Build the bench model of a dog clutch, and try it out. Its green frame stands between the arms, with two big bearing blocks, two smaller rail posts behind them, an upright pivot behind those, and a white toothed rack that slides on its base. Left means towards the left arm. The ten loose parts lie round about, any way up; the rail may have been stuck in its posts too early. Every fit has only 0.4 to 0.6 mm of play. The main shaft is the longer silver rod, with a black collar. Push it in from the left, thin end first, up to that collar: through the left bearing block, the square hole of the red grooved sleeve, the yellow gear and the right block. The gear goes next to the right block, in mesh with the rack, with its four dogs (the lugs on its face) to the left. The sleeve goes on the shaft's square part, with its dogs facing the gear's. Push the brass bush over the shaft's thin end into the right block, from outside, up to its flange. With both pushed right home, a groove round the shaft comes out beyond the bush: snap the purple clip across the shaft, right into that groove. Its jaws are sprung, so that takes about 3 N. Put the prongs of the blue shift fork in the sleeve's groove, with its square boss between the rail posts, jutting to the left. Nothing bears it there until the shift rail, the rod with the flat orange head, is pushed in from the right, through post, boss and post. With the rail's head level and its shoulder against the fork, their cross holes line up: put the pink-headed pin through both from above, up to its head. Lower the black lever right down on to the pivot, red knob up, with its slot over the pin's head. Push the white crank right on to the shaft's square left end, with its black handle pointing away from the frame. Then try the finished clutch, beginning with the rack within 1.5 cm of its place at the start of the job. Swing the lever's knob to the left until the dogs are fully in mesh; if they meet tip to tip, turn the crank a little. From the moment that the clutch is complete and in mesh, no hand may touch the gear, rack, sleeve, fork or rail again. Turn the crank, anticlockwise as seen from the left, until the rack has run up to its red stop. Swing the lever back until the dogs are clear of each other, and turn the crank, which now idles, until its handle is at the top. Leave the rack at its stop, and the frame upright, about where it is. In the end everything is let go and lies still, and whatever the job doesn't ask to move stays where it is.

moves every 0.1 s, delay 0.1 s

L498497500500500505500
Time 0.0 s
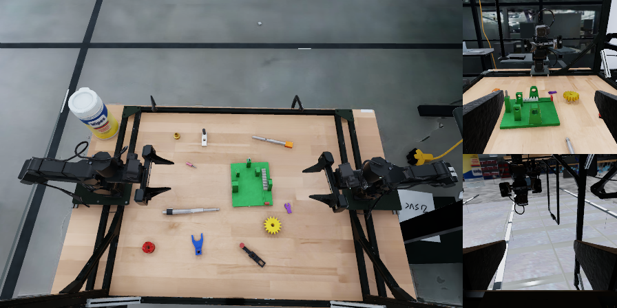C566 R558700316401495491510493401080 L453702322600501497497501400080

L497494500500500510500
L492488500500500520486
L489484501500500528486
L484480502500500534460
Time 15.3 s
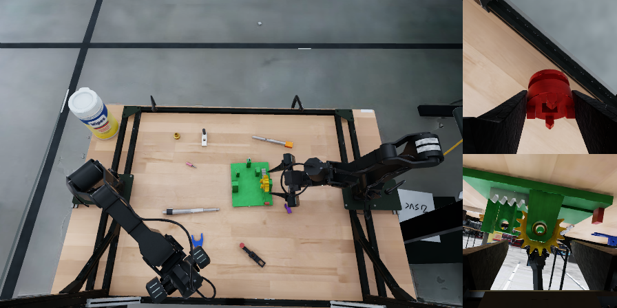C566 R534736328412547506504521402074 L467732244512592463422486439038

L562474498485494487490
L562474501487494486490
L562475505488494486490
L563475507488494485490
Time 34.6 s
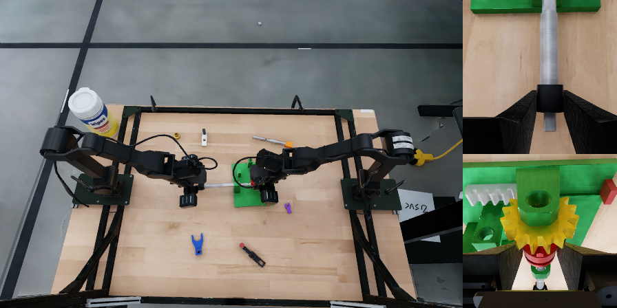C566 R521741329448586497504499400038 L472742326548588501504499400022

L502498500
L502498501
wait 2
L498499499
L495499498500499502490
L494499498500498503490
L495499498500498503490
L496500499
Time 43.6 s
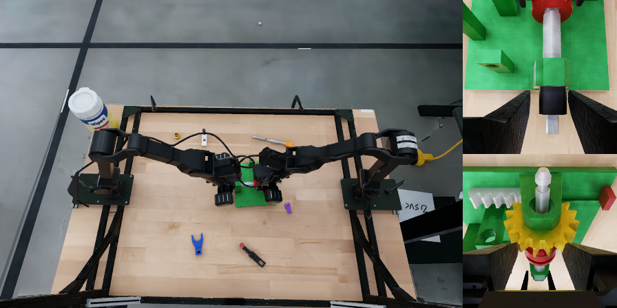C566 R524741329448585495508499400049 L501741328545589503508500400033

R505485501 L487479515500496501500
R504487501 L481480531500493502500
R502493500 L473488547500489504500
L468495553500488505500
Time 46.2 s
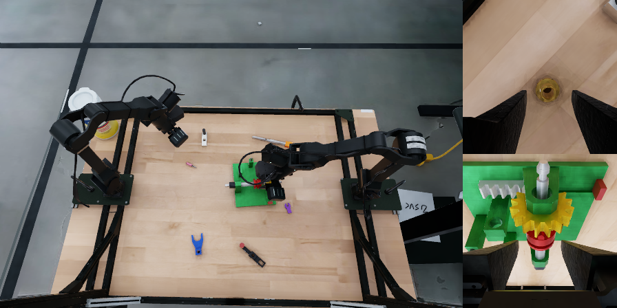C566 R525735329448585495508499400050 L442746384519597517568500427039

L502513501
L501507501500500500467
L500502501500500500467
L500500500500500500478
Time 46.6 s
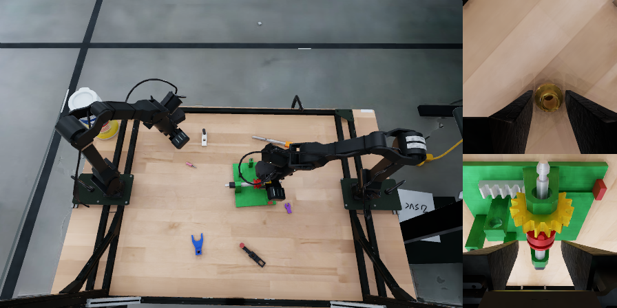C566 R525735329448585495508499400050 L442750385519597517568500427022

L500500500500500500491
L500500500500500500491
L500500500500500500491
L505492499501502499490
L511485497503505498490
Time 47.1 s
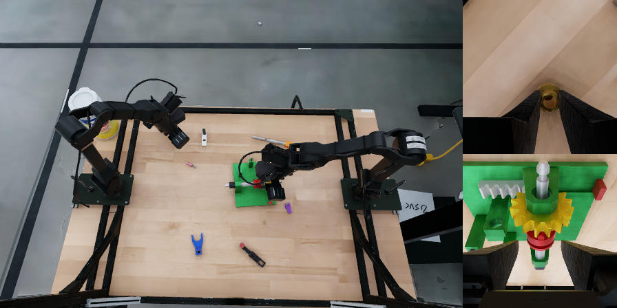C566 R525735329448585495508499400050 L442750385519597517568500427016

L527479491508513495490
L542477484512520492490
L551475476515525490490
L553476470516527488490
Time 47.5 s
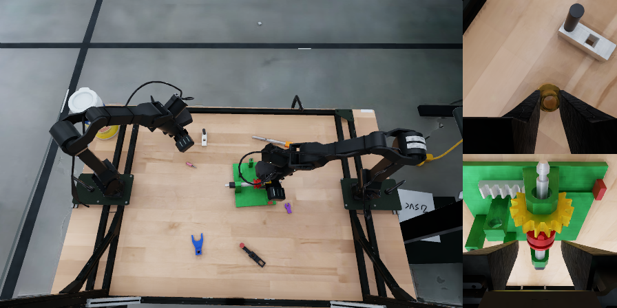C566 R525735329448585495508499400050 L455742380531592523552504414016

L551476464515527487490
L548477459515526487490
R497492499497499501500 L543476454514524487490
R494484499495498502500 L539475451513524486490
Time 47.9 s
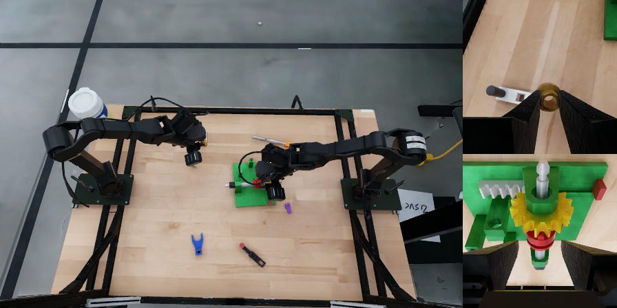C566 R525735329448585495508499400050 L475733365556579524519516403016

R481470498489494507500 L533474448513523485490
R470460496484491511500 L530473446512523484490
R462452497480488515492 L523474443510522485490
R461451499479487517492 L518474445510520485490
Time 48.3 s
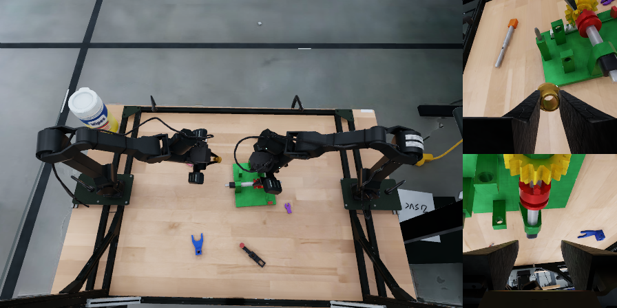C566 R516723328440576476518483403048 L488723344577562513492531405016

R464462499483488515494 L511478452508517487490
R468473496487490513500 L507482461506514489490
R476489493493494508500 L503487473504509492490
R484499493497498504500 L501490480503506494490
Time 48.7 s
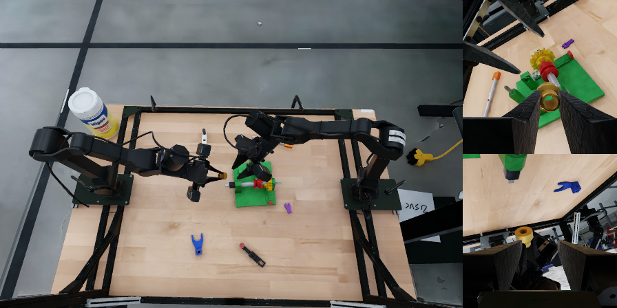C566 R502710327432555452536468412042 L492715326588547500477543412016

R493503495 L500495491501503497490
R497502498 L500498498
hold
hold
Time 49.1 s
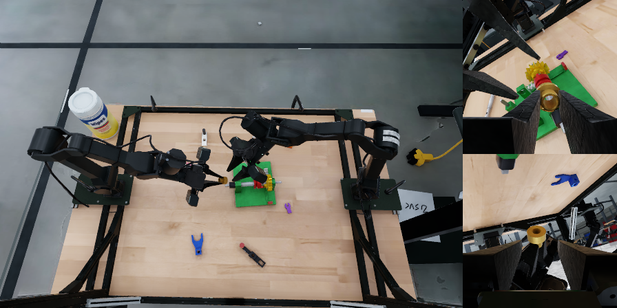C566 R499710326431553450537467413042 L492713322590543497475545414016

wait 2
R495503498
R490507495
R488508493
R489507493
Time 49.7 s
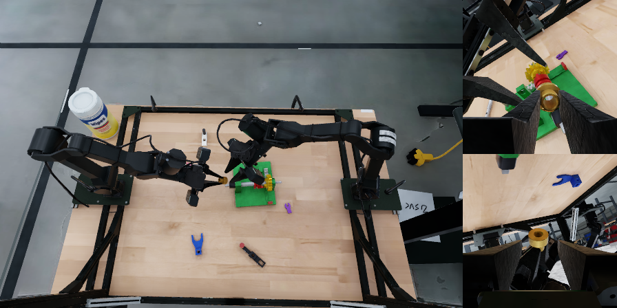C566 R496712325431553450537467413042 L492713322590543497475545414016

R491506493
R492505494
R495503497500500500471
R498500499500500500471
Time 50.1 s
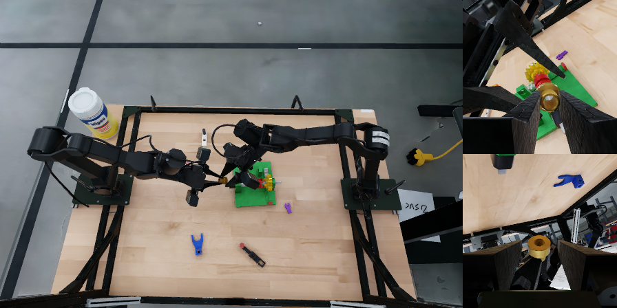C566 R493715322432553450537467413037 L492713322590543497475545414016

R500500500500500500482
R500499500500500501488
R500500500500500500488
R500500500500500500488
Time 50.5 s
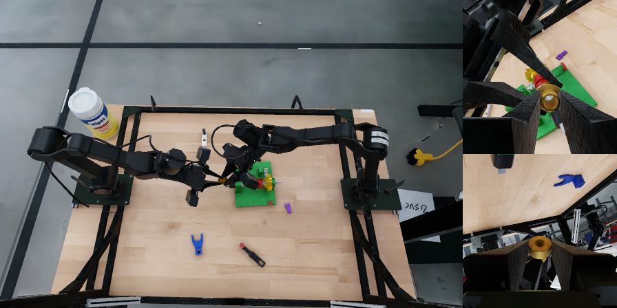C566 R493715322431553451537467413026 L492713322590543496475545414016

L500499500500500500514
L500500500500500500510
L500500500500500500507
hold
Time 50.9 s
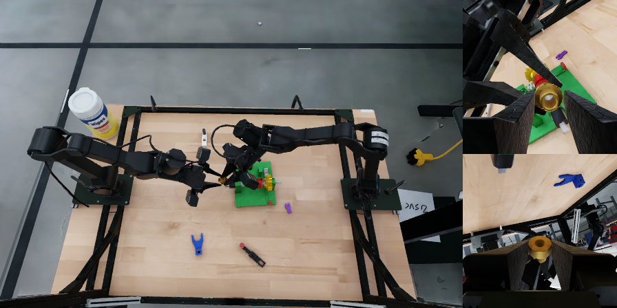C566 R493715322431553451537467413026 L492713322590543496475545414026

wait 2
R507503500501500499490 L493496500
R514506500501501498490 L485493500
R530509502506505491490 L481493500
R542510505510509485490 L480493500
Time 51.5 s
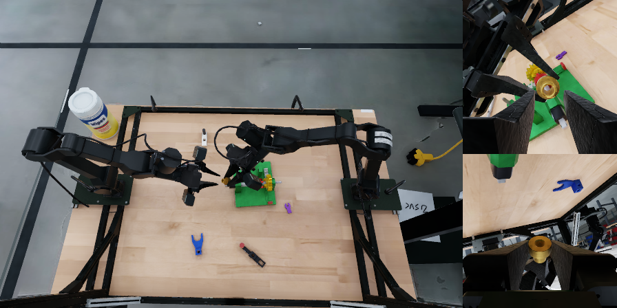C566 R497716322432556452535468412026 L489711322590543496475545414025

R553512508514510481490 L490499501498498500500
R560516509515509480490 L499506502495497499500
R563517510516508481490 L508518504489493498500
R564518511516507482490 L512528505484489497500
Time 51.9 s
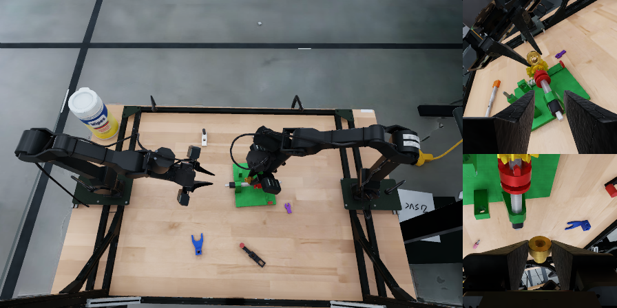C566 R519721325446579473517479404026 L486711323591542497478541411025

R562519512515505483490 L511538506479487496500
R560519512515504484490 L509542507477486495500
R549519511512503487490 L504543506479488495484
R541519510510502489490 L500540505482490496484
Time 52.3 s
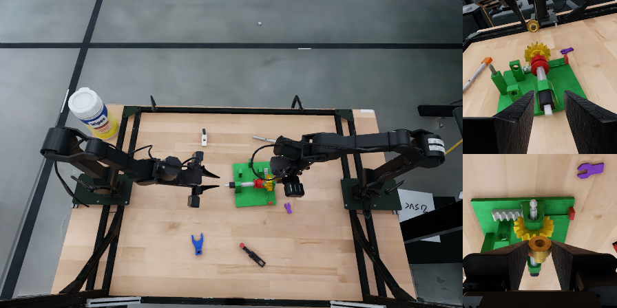C566 R543727329465593494508496400026 L489726325593538503497515401022

R526514506507501493490 L500535504489494497481
R517511504505501496490 L503531502494497499489
R507505502 L506520501497498499500
R503502501 L509512500
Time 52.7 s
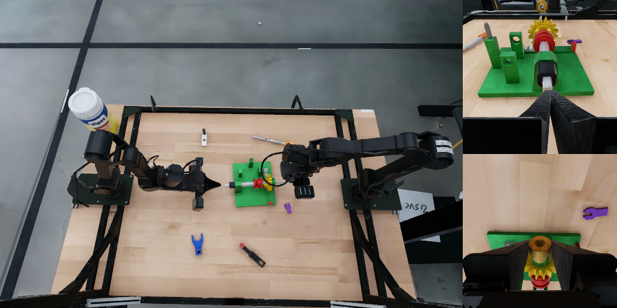C566 R553732331473596502507504400026 L490739326593535506506501400000

L506505500
L502502500
hold
hold
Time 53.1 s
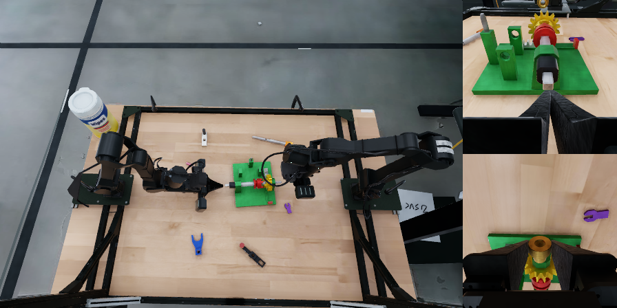C566 R554733331474596503507505400026 L492742326594535506507500400000

R499507499500499499490 L502500500
R498515499 L503500501
R498520499500500498490 L504500501
R498521499 L504500501
R495514499500500499507 L502500501
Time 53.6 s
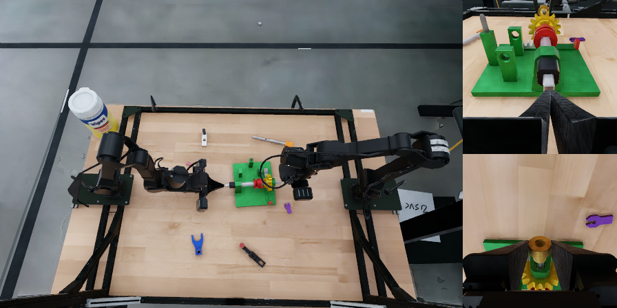C566 R553738331475597502508504400026 L493742326594535506507500400000

R494509499
R492503499
R491501499
R490498500
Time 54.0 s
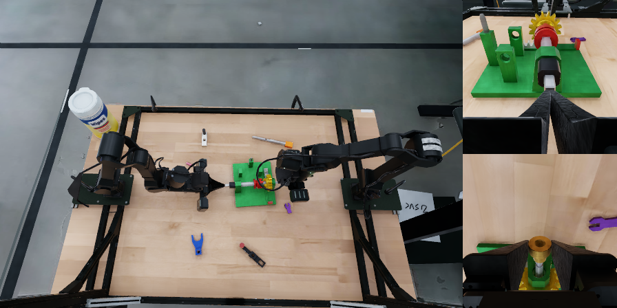C566 R551742330476597502508504400026 L493742327593535506507500400000

R490497500
R491498500
R491498499
R494499499
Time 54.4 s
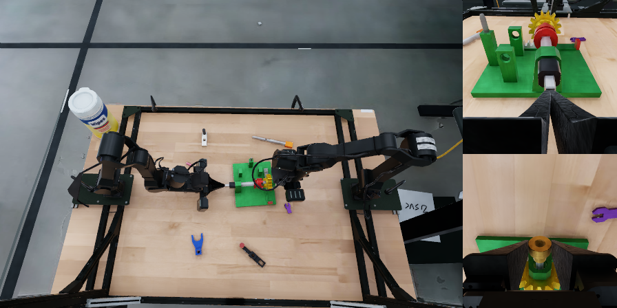C566 R547741330476597502508504400026 L493742327593535506507500400000

R497499500
hold
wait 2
R497500500 L501500500
R494500500
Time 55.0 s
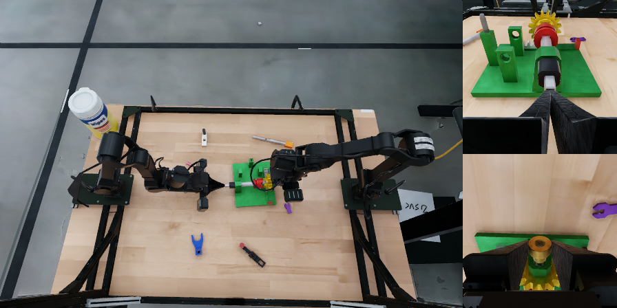C566 R546741330476597502508504400026 L493742327593535506507500400000

R493500499
R493500499
R492500499
R490500499
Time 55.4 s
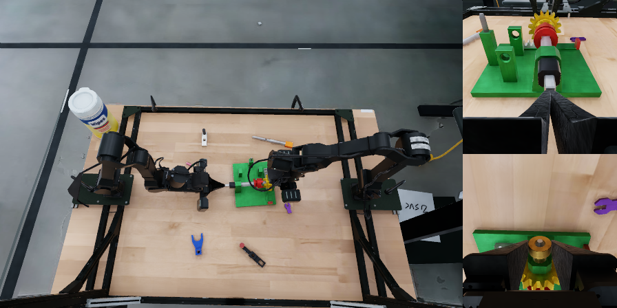C566 R544741330477597502508504400026 L493742327593535506507500400000

R493500500500500500514
R497500500500500500505
R507500501
R514501501
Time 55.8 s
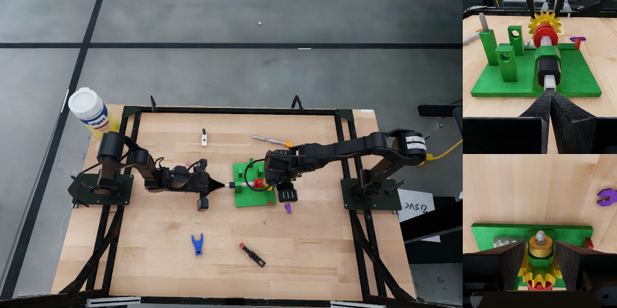C566 R542741330476597503508505400033 L493742327593535506507500400000

R517502502
R515501502500501500500
R508500501500500501483
R503501500500500500483
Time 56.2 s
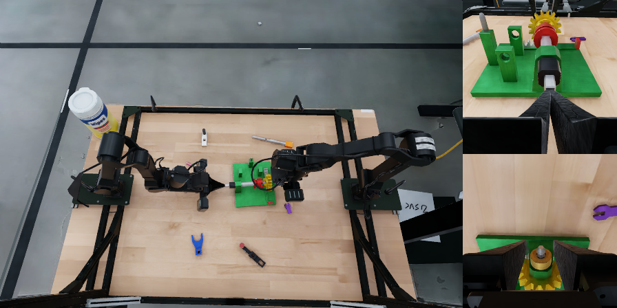C566 R547741331476597503507505400028 L493742327593535506507500400000

R500500500500500500489
hold
hold
hold
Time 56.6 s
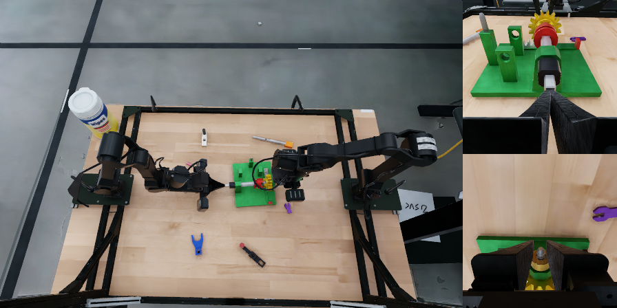C566 R548741331475597503507504400015 L493742327593535506507500400000

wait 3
R496500499
R492500499
R490500499
R491500499
R494500499
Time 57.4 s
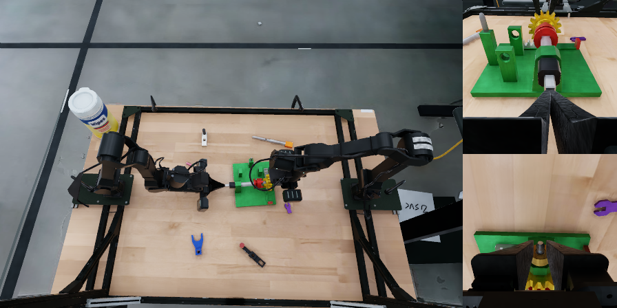C566 R545741330476597502507504400015 L493742327593535506507500400000

R497500499
R498500500
hold
R498499500
hold
R506494501500500501514 L493496499
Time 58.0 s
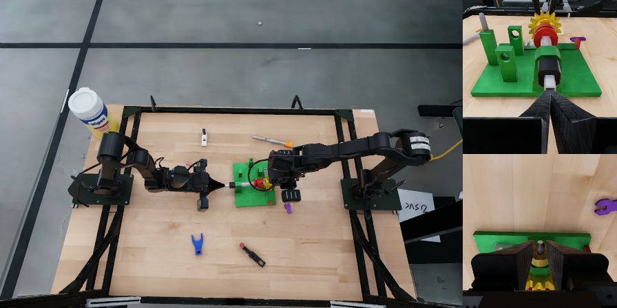C566 R545742330477597503507504400014 L493742327593535506507500400000

R514488501500500501514 L486492498
R519485497500507497509 L488482492499502502526
R522487492500514492500 L494475486500504503526
R517494486503524490500 L513475468500510505540
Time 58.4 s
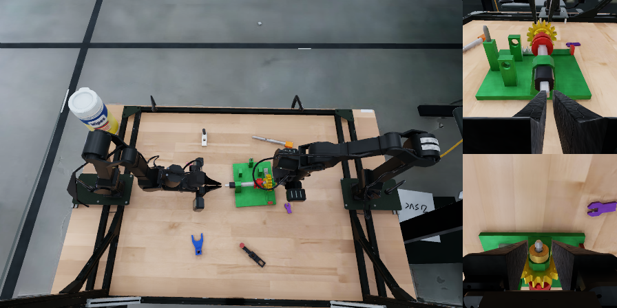C566 R549737329478597504502504400027 L490736325593536505505500400014

R514502483506530489500 L529479453500514507540
R511507482509532491506 L532483443501517508540
R510507483511532494506 L527488442501517508528
R508506484514530499506 L519500449501515506514
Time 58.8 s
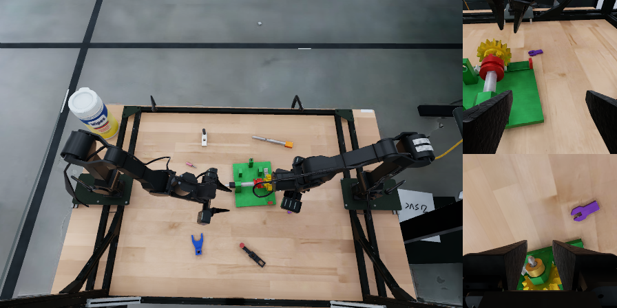C566 R554737323495598520464517408031 L500728306589544487486500401069

R508505484517529502500 L513509457501512505505
R506504484518527506500 L506514472501508504500
R506503483519525509500 L503513484501504503500
R503502483519522515505 L501509493
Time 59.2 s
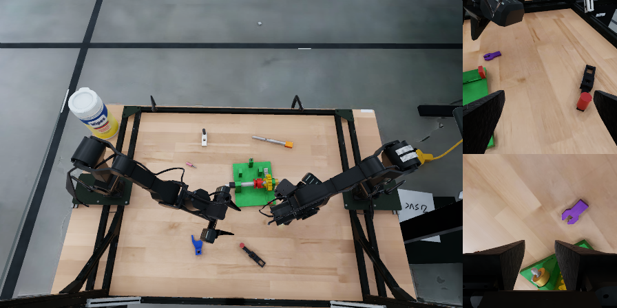C566 R556738315503590543432533435035 L504731291583550475471499404078

R502501482519520518505 L500504498
R500502481517517523500
R499502479516514525500
R499504482513510524500
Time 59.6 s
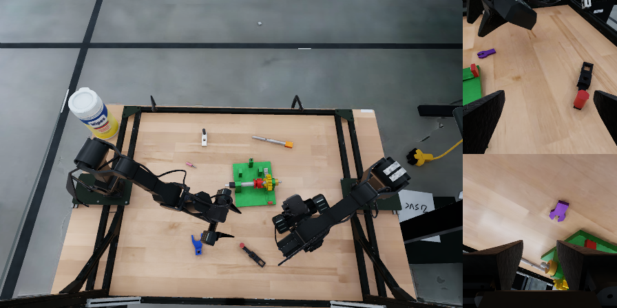C566 R557739307494575566410525464039 L505733289582551474470499405078

R499505485510507522500
R499508492506504516500
R499509497504502510500
R500506500502501504500
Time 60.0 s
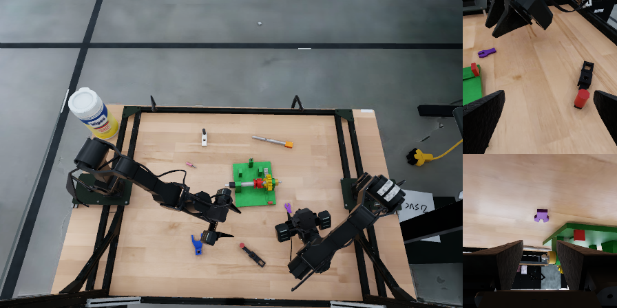C566 R556742302481562576404502474039 L504733289582551474471499404078

R500502501
hold
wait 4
R500508504 L509499504500499501500
R498515506500501500500 L516499508501498503500
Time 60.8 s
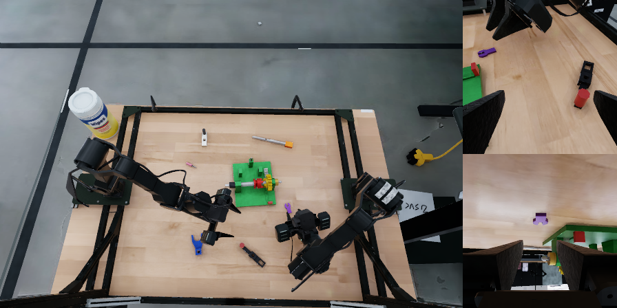C566 R556744302480561577403501474039 L505733290582551474471499404078

R498519508 L531495520502495506500
R498517507 L542493528502493509500
R498514506 L547490539502492510500
R498512506 L545489545502491511500
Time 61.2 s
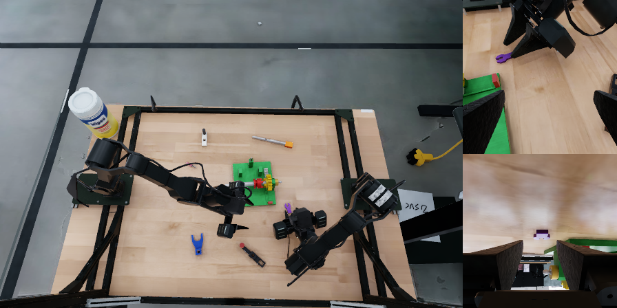C566 R555750305481561577403501475039 L518731298579559482478499402078

R499507503500501500467 L539486550502491512500
R500502502500501500467 L533484552501491512500
R500500500500500500478 L522486548501492511500
R500500500500500500493 L515487541500494509500
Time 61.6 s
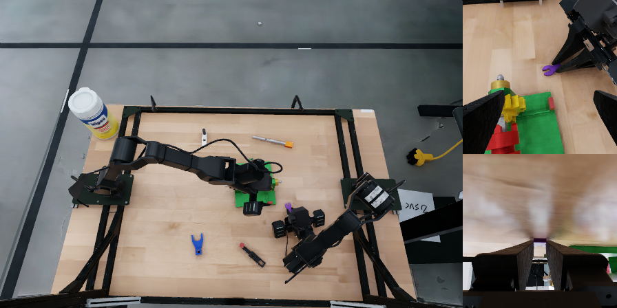C566 R555752306481561577403501475014 L534727317570571493491499400078

R500500500500500500493 L508491529500496506500
R500500500500500500493 L504495520500497504500
R501491500499501500490 L502497509
R502481500 L501500502
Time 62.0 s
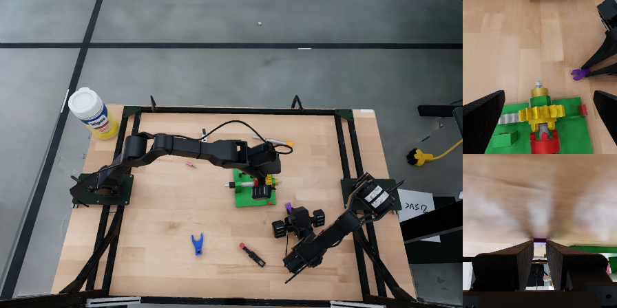C566 R555752306481561577403501475013 L537724328564577497497499400078

R520475504492509503490
R538474508486517505490
R540485512480524507490
R532496514478528509490
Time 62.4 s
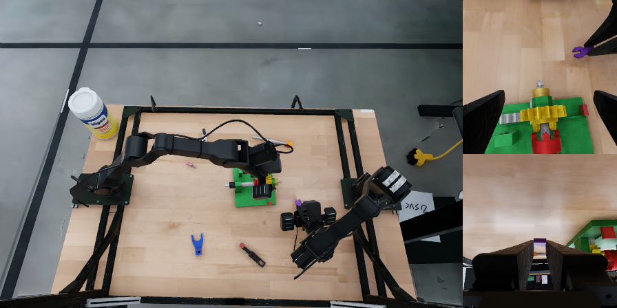C566 R564743308490570571401494492013 L537724328563577497497499400078

R521500514477529510490
R512500511476529511490
R506498510476528512490
R502497509477528514490
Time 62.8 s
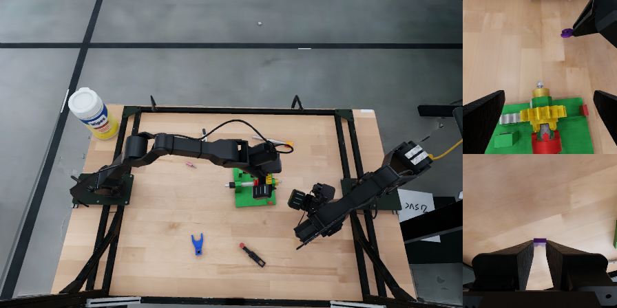C566 R572742312502588547408483536013 L537724328564577497497499400078

R496494508477528516490
R492492509477527516490
R489489509477526518490
R488487510478525519490
